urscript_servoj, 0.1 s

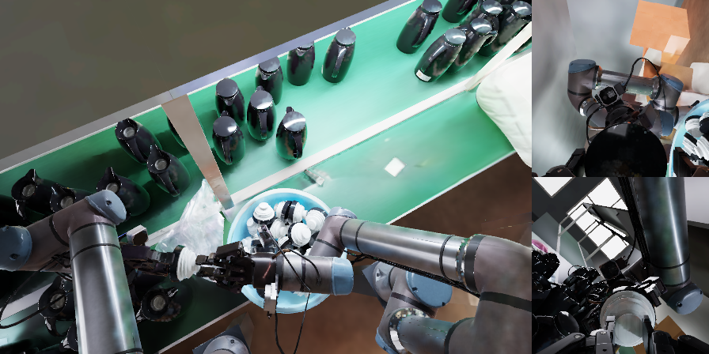R joints 123 -83 136 -234 -65 134, 262 211 387, 46 89 0, 60 -31 74, 30. L joints 93 -83 100 -18 -145 79, 284 257 383, -46 -89 0, -19 9 -98, 87. Camera 191 90 1016, 31 -13 -94, -39 -92 0
servoj([2.1553, -1.4487, 2.3787, -4.0783, -1.1345, 2.3300]) # right
rq_move(167) # right
servoj([1.6173, -1.4432, 1.7513, -0.3057, -2.5290, 1.3733]) # left
rq_move(1) # left

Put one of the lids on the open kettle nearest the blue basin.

rq_move(254) # right
servoj([1.6198, -1.4477, 1.7532, -0.3088, -2.5325, 1.3736]) # left
rq_move(82) # left
